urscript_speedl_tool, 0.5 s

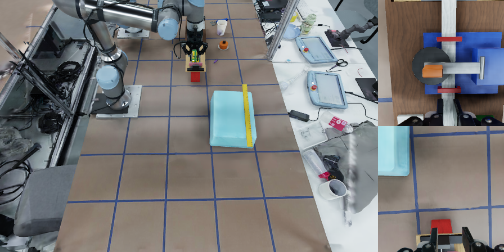R 20 739 840, -1 100 -4, -100 0 1, 33. L 40 886 1322, 0 100 3, -100 0 2, 15. Camera 997, -1 87 49, 100 1 0

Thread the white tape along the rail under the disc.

speedl(in_tool([0.000, 0.000, 0.000, 0.00, 0.00, 0.00]), a=5) # right
rq_move(161) # right
speedl(in_tool([-0.001, 0.004, -0.002, 0.01, 0.00, 0.00]), a=5) # left
rq_move(173) # left
